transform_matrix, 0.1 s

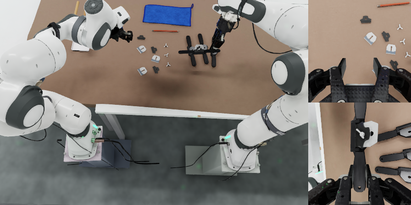R 400 -232 156, -41 23 -88, 90 -4 -43, 24. L 407 221 177, 30 -16 -94, -13 -98 12, 57. Camera -299 25 1114, 37 2 -93, 7 -100 1
right matrix: 0.137 0.902 -0.410 0.400 0.972 -0.043 0.230 -0.232 0.190 -0.430 -0.883 0.156; gripper: 0.024
left matrix: 0.944 -0.133 0.303 0.407 -0.089 -0.984 -0.156 0.221 0.319 0.120 -0.940 0.177; gripper: 0.057

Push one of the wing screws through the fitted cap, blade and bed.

right matrix: 0.181 0.914 -0.363 0.416 0.965 -0.094 0.245 -0.218 0.189 -0.394 -0.899 0.151; gripper: 0.000
left matrix: 0.944 -0.131 0.304 0.407 -0.086 -0.984 -0.156 0.221 0.320 0.121 -0.940 0.177
